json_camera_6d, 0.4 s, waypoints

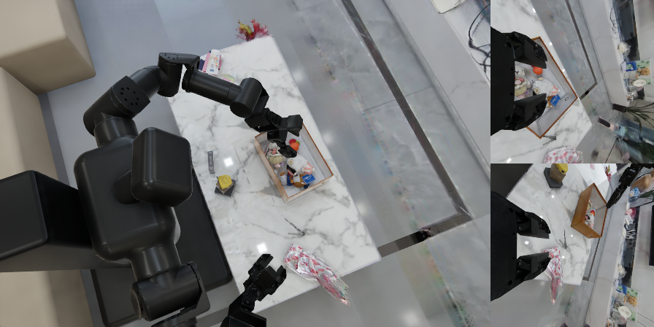R 109 353 1223, 49 -29 82, 72 66 -20, 36. L 203 -75 1351, 63 32 71, -17 95 -28, 65. Camera 1457, 0 -28 -96
{"right": {"position": [0.109, 0.353, 1.223], "rotation": [0.487, -0.690, -0.535, 0.722, 0.663, -0.198], "gripper": 0.036}, "left": {"position": [0.203, -0.075, 1.351], "rotation": [0.758, -0.057, -0.649, -0.165, 0.947, -0.277], "gripper": 0.065}}

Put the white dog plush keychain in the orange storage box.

{"right": {"position": [0.109, 0.354, 1.223], "rotation": [0.487, -0.691, -0.534, 0.722, 0.663, -0.199], "gripper": 0.037}, "left": {"position": [0.201, -0.072, 1.350], "rotation": [0.758, -0.055, -0.650, -0.171, 0.945, -0.279], "gripper": 0.065}}
